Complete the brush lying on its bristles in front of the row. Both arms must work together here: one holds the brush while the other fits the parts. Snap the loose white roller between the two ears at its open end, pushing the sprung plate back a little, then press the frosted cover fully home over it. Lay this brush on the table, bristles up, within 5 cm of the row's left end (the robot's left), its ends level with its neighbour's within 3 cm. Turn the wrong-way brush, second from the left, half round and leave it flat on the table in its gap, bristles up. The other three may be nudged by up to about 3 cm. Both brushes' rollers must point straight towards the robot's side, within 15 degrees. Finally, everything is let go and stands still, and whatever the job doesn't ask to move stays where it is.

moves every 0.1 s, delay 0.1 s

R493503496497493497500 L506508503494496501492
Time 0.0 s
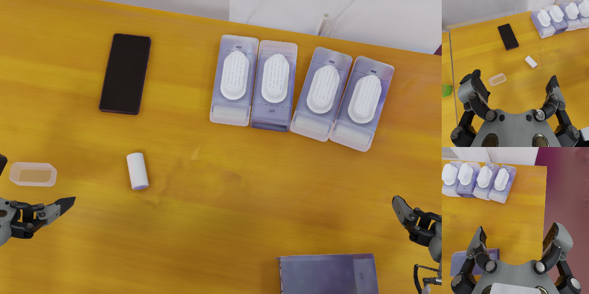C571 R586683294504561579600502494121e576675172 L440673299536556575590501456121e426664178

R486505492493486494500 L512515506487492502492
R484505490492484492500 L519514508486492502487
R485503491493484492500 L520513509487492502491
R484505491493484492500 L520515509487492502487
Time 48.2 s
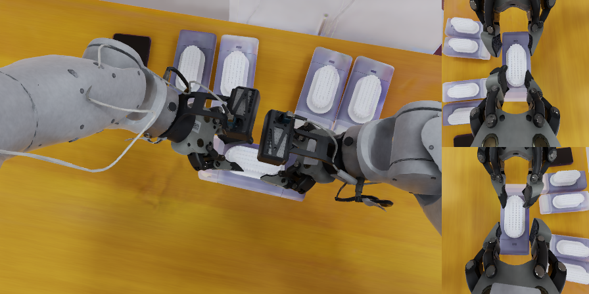C571 R523686307429569515521501598061e606636230 L515686309572568484477502403033e447584273

R510490497
R522480494
R530475496
R534482495502506501500 L503499506500494500490
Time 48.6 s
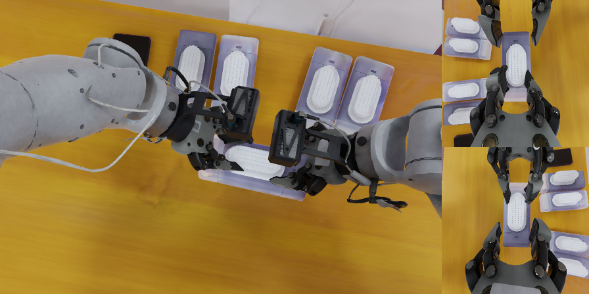C571 R527682305429569514520501598061e610634228 L515686309572568484477502403033e447584273

R536489494502511502500 L506498512500487500490
R534496492501511502500 L505497511500488500490
R534501491501513503500 L505496512500487500490
R536505491501516503500 L506496516501484501490e491494499
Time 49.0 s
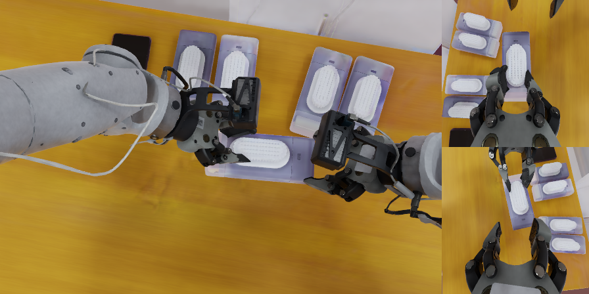C571 R540677304429566526534499594061e620632218 L517685313574567496493502400033e446582272

R527508492500511502500 L505497510500489501490e491496499
R526507491501511502500 L506495510500489499490
R531505491502515503500 L507496515500484500490
R527506491500511502500 L505497509500489500490
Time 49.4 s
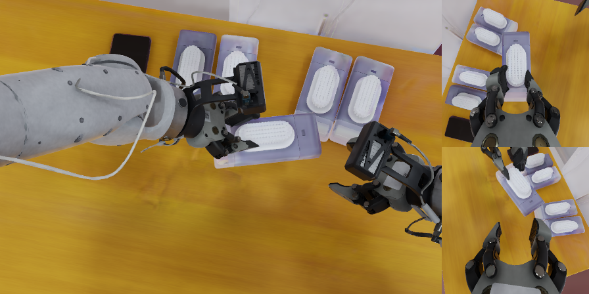C571 R553679301434561543554499584061e627631205 L520684320572568514517502402033e444581272

R527507491500511502500 L505498509500490500490
R531505492501515503500 L506498514500485500490
R526507491500511502500 L506497509500489500490
R512504495500504501500 L507499508500489500490
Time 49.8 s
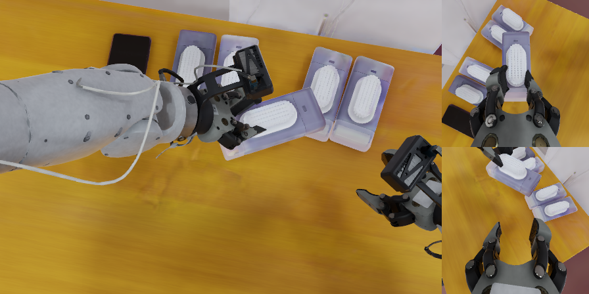C571 R562680299439559553565500576061e631629196 L522683325570567525532502405033e445580272

R503501499 L507500515500484501490
L510501515499482501490e500506502
L510502514499482500490e500510503
L510503514499481499490
